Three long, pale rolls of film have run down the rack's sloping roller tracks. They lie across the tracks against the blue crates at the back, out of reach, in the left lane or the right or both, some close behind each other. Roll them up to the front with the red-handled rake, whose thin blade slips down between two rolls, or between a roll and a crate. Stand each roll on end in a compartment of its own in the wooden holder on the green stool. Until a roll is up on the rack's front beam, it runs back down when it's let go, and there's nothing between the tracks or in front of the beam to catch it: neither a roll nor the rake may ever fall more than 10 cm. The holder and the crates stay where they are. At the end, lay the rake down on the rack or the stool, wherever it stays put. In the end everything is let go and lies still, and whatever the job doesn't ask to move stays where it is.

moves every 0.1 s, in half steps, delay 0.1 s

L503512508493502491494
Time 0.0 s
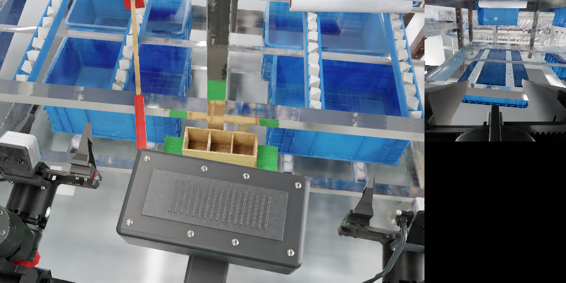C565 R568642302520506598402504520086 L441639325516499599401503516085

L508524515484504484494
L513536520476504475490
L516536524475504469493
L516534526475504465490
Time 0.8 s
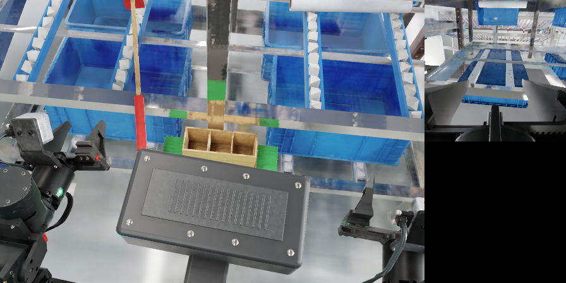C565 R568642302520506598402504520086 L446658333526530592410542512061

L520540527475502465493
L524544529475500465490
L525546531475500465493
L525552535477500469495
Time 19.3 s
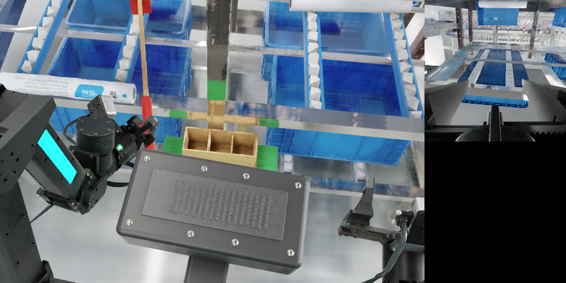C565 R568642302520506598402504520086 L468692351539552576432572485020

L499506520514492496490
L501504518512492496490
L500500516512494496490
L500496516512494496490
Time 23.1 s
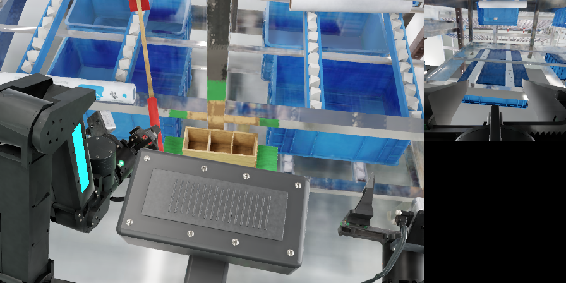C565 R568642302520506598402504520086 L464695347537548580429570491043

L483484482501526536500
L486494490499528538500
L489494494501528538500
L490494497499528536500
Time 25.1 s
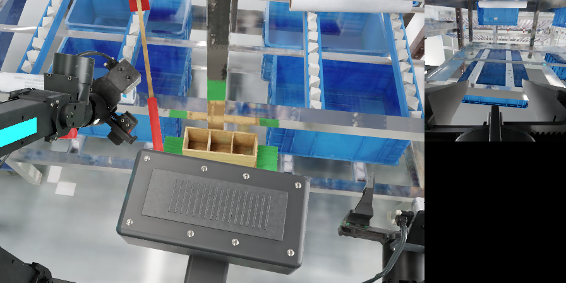C565 R568642302520506598402504520086 L451680355518587546433476571063

L486488512495530533500
L484490512493530533505
L484488514493530533500
L484488514493530533505
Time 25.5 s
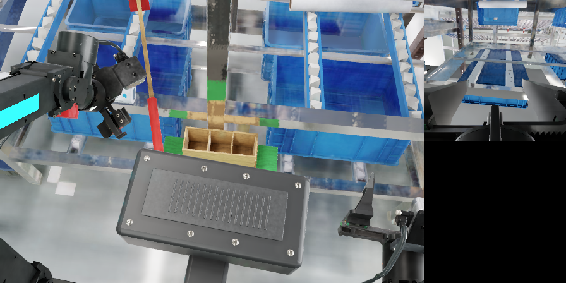C565 R568642302520506598402504520086 L448678358508591542451467581068

L486490514493530533500
L486494516491530534500
L484496518490530532500
L482498519490530532500
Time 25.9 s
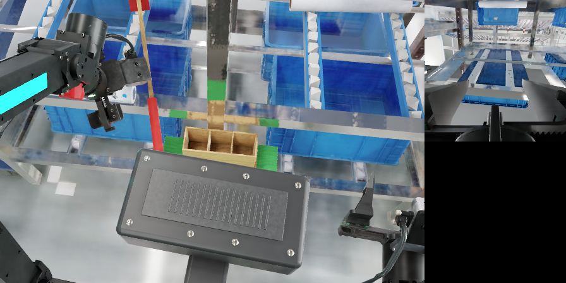C565 R568642302520506598402504520086 L444676362494593536478463590071

L482500519490530532500
L483510521490530532500
L481516525491530534500
L483526521491520523500
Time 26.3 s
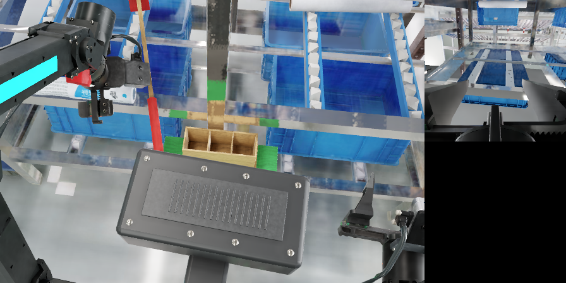C565 R568642302520506598402504520086 L440679367482592533502466594071

L488526516496512513500
L494524513497506505500
L496518513
L495516511500502502500
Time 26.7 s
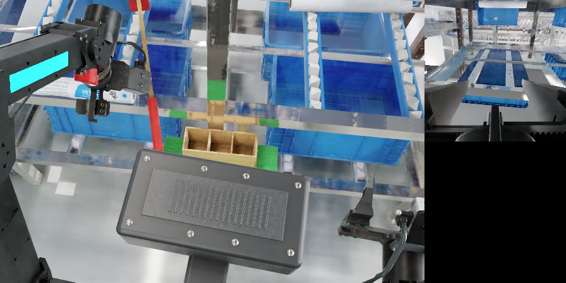C565 R568642302520506598402504520086 L439683368480592532508469595071

L497512510
L497514508500502502500
L497514507
L497514507498500502500
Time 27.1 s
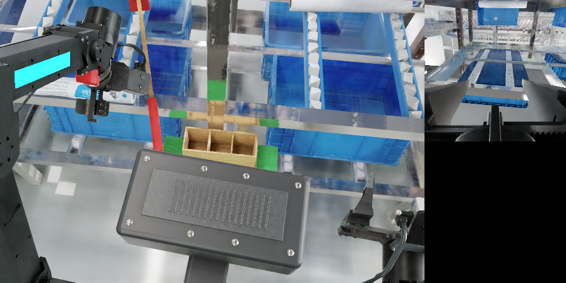C565 R568642302520506598402504520086 L438686370478592533510468594071

L499510506
L501504504
hold
hold
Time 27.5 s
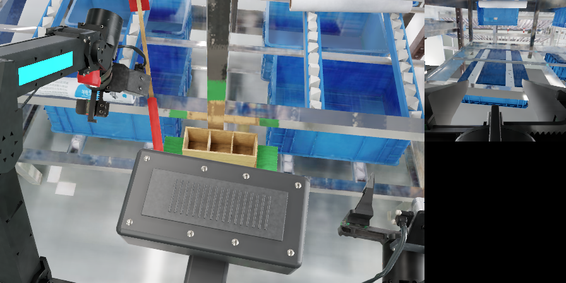C565 R568642302520506598402504520086 L438687371478592533511469594071

hold
hold
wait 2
L497516505
L494532511
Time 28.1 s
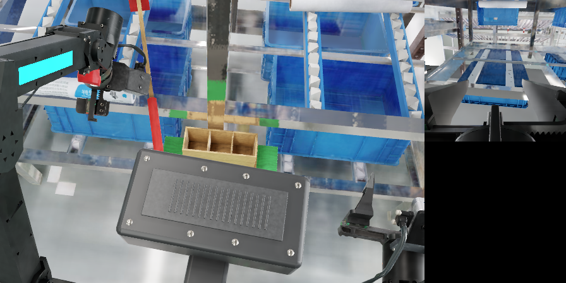C565 R568642302520506598402504520086 L438687371478592533510469595071

L490542516
L492542517
L494536517
L496530517
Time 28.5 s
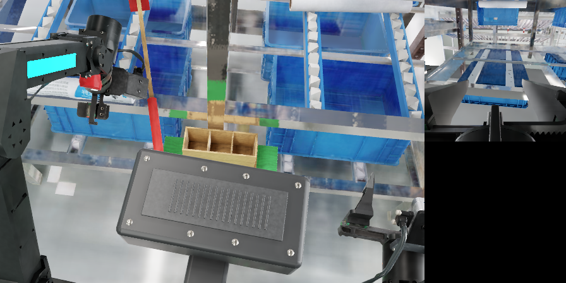C565 R568642302520506598402504520086 L436697373477592532509470595071

L500516512502502498460
L501506506502502498460
L503500504500502500460
L502500500500502500460
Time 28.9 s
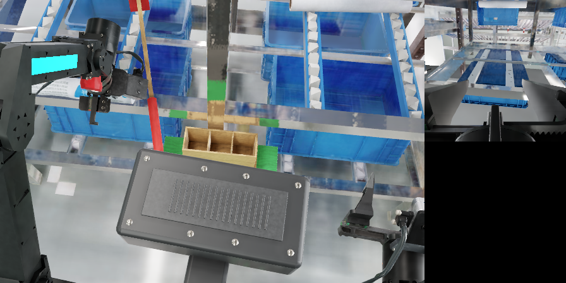C565 R568642302520506598402504520086 L435698375477592532509469595043

L502500500500502500460
L502500500500502500460
L502474500
L502446500
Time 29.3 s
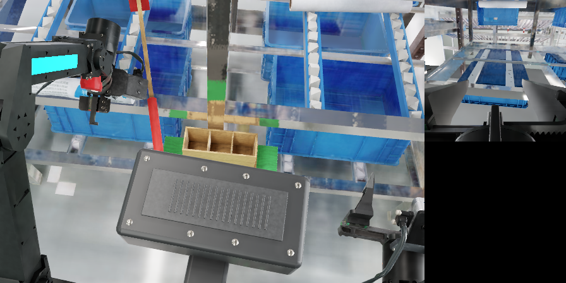C565 R568642302520506598402504520086 L436698374478592532510470595043

L511418494505500495490
L517404490511498490490
L539412474517496479490
L555422462520494473490
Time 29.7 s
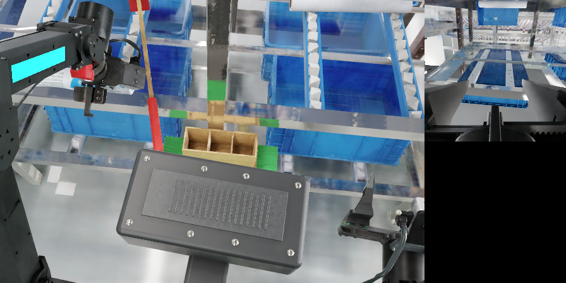C565 R568642302520506598402504520086 L439682371485592536507464593043

L567432462521494467490
L568434470523492464490
L567436474523490460490
L567436476521490461490
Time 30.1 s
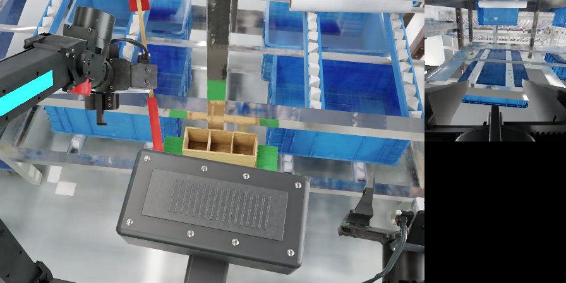C565 R568642302520506598402504520086 L451671363503589546496454589043

L568434480518490459490
L570434480516490457490
L568436482514488456490
L568438482514488456490
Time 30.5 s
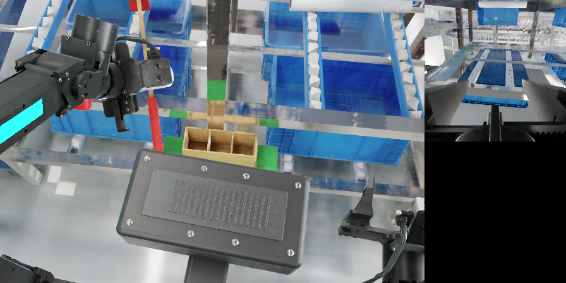C565 R568642302520506598402504520086 L464661357522581554479450584043

L566438484512488456490
L565436489512490454490
L565438491510490454490
L565440491510490454490
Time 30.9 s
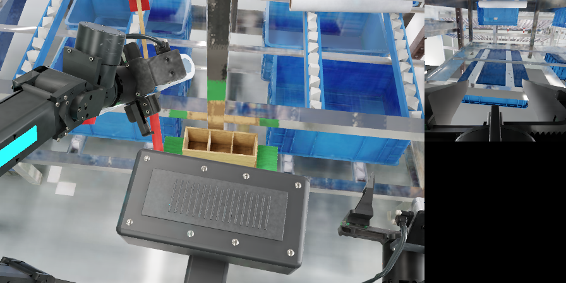C565 R568642302520506598402504520086 L475652353539571558462455581043

L564444493507490452490
L562446495507490452490
L560454497505490451490
L559458500505490451490
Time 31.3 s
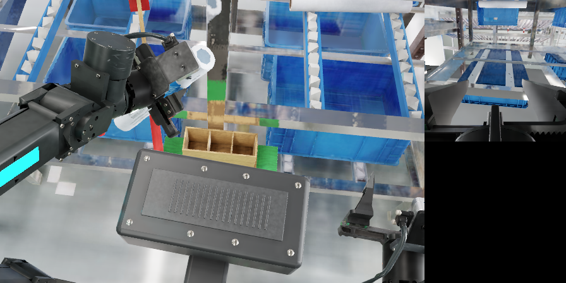C565 R568642302520506598402504520086 L486647350553559561447466578043

L557466504503490451490
L555470506503492451490
L554484508503492449490
L552490513503492449490
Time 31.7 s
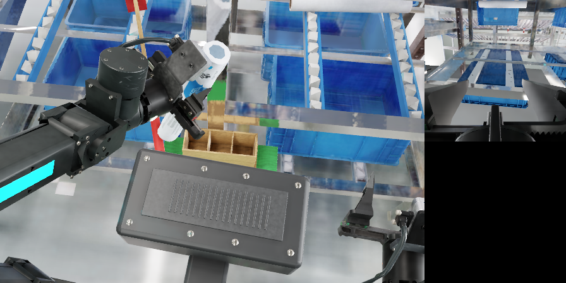C565 R568642302520506598402504520086 L496648349563545563437484576043

L545502520505492453490
L538504525506492459490
L525494521508494471490
L516490516509496480490
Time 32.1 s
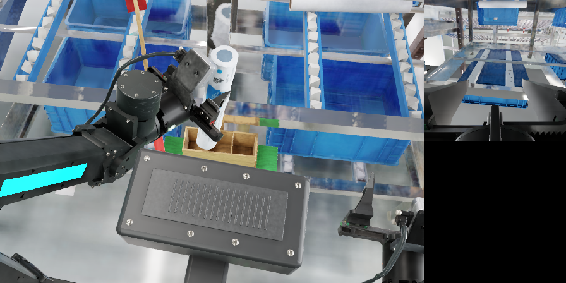C565 R568642302520506598402504520086 L502655351568534565432499573043

L510492513510496486490
L506500511508498489490
L503498510507498491490
L505492509507498491490
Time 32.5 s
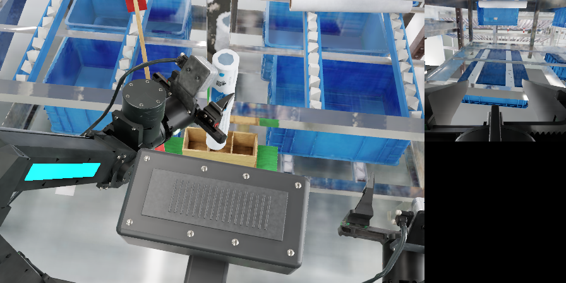C565 R568642302520506598402504520086 L503659352569530565431501573043

L505490509507498491490
L505490509507498493490
L505490507507498493490
L503490508507498493490
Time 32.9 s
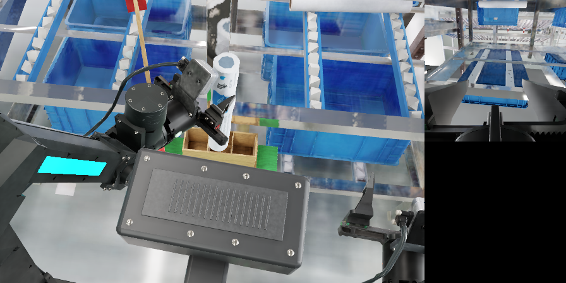C565 R568642302520506598402504520086 L504661352569530566431501572043

L501486508507498493490
L503482508507498493490
L503478506507498493490
L503478506507498493490
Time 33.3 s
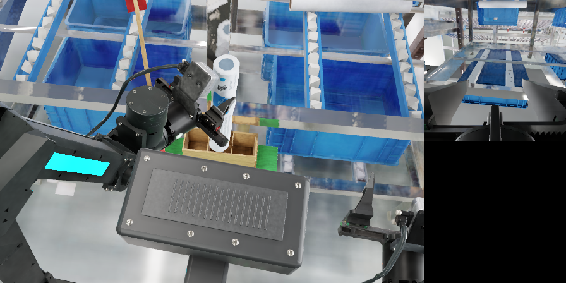C565 R568642302520506598402504520086 L504662353569529566431501572043

L503478506507498493490
L503478506507498495490
L501484506506498497490
L501490504
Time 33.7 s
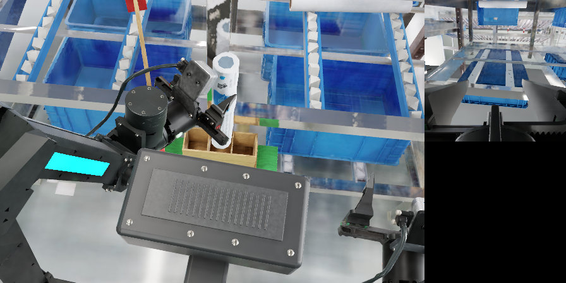C565 R568642302520506598402504520086 L504660353569527567430501572043

L500492502
L500494502
hold
hold
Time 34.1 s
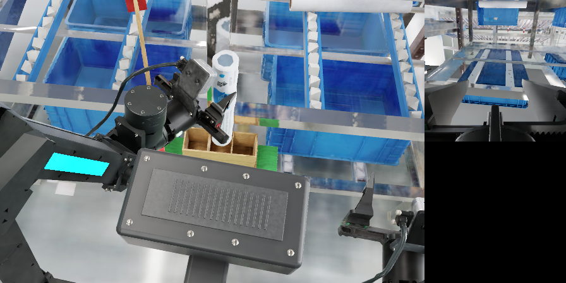C565 R568642302520506598402504520086 L504660354569525567430501572043

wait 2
L498510500496500501490
L496520501494500499490
L496526499
L498526498
L500520498
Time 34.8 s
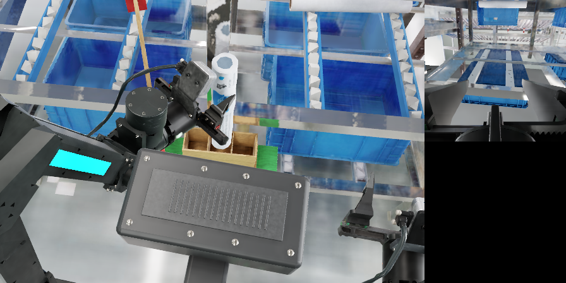C565 R568642302520506598402504520086 L504663354569527567430502571043

L500518498
L500518498
L500518498
L500514498
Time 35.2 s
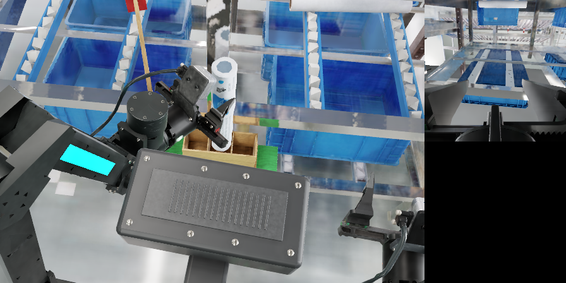C565 R568642302520506598402504520086 L504666354569527567430502571043

L500508498
L500506498
L499506496
L499506496
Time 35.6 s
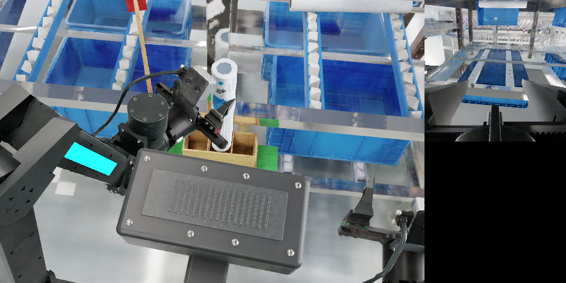C565 R568642302520506598402504520086 L504667354569526567430502572043

L500504498
hold
hold
hold
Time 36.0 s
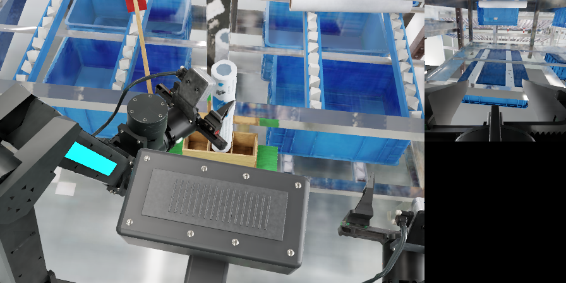C565 R568642302520506598402504520086 L504667353570527567430503572043

hold
L500518500
L500536500
L500548500
L500548500
L500538500
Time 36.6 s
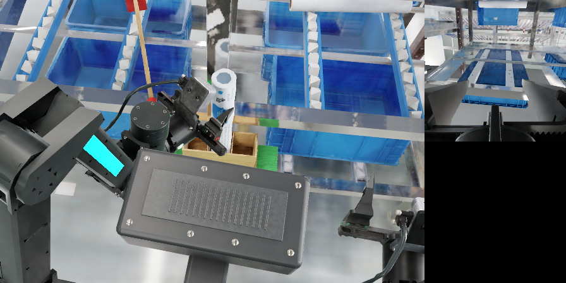C565 R568642302520506598402504520086 L504676353570528566430503572043

L500530502
L502514502502500500514
L500502502502500500513
L500504500500500502511
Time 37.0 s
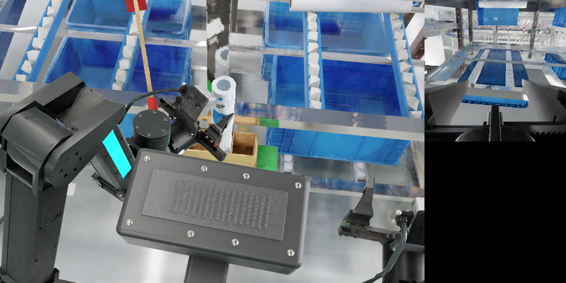C565 R568642302520506598402504520086 L504678354570525567431503572053

L497510496
L497512496
L497514496
L497512496
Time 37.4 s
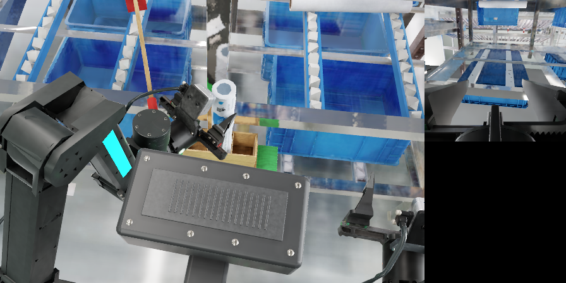C565 R568642302520506598402504520086 L504679354570526567431503572054

L477502477
L456490458
L447478453498498498500
L447472455497496494500
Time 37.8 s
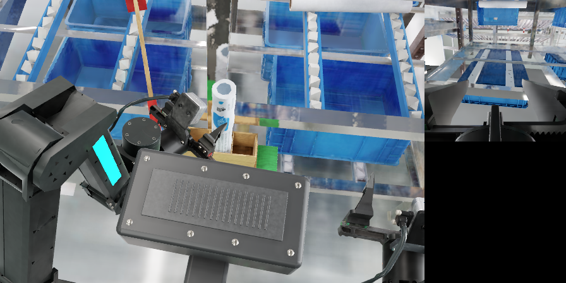C565 R568642302520506598402504520086 L497678347569529567430503571054

L452476458495496493500
L451480467486488488500
L449484471477482483500
L452492477471476480500
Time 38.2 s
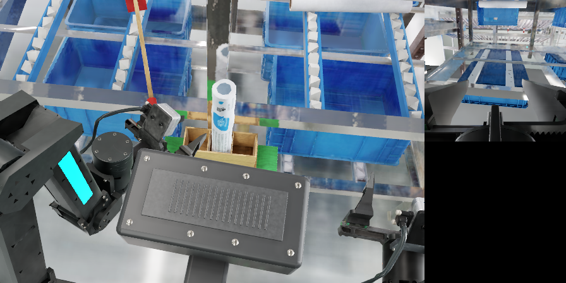C565 R568642302520506598402504520086 L487674339566529569426513566054

L455498482469474478500
L458500488469474478500
L460504490469474478500
L462506491471474478500
